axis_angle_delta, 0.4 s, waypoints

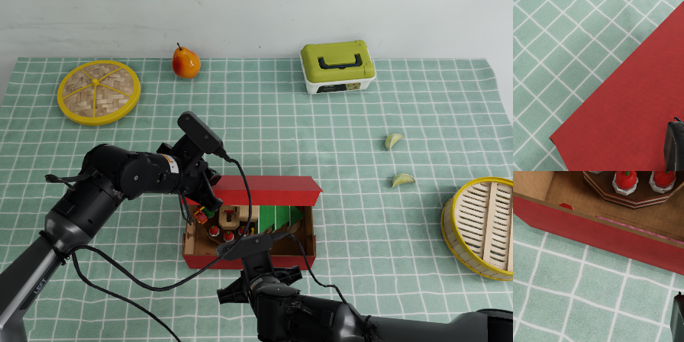R 178 0 114, 44 14 -89, 29 -96 -1, 0. L 318 71 235, 37 -44 -82, -75 -66 2, 0. Camera 0 -3 851, 47 0 -88, 0 -100 0

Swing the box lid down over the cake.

right position: -3.0 -5.6 2.8; rotation: -0.51 0.86 0.00 2.7
left position: -3.7 0.3 -2.2; rotation: 0.99 0.16 -0.02 1.7
